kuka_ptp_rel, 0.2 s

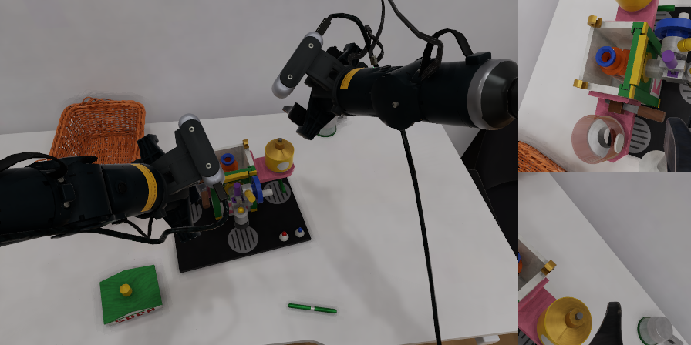R joints 22 97 -60 -3 0 -38, 449 -123 310, 74 32 -59, 65 -58 50, 67. L joints -40 93 -48 50 7 -14, 332 54 253, 57 -37 -73, -82 -34 -47, 6. Camera 8 -5 695, 60 -7 -80, -11 -99 0

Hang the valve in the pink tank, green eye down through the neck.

R: PTP_REL {A1 -0.39, A2 7.46, A3 -6.97, A4 29.02, A5 11.10, A6 -26.80}
R: GRIP(66.7)
L: PTP_REL {A1 11.58, A2 2.40, A3 -1.71, A4 13.67, A5 -15.07, A6 -17.76}
L: GRIP(0.0)
